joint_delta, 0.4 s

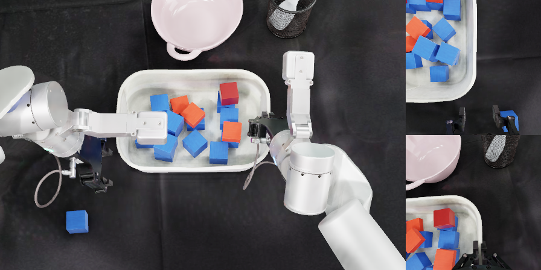R joints 17 17 -29 -99 67 45 -55, 505 -114 64, 65 8 -76, -4 -99 -14, 4. L joints -75 45 88 -91 -13 39 -64, 424 161 98, 0 -25 -97, -100 0 0, 44. Camera 91 22 1110, 35 -2 -94, -6 -100 0

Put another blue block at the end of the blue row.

R500500500500500500500496 L445376552626480503494501
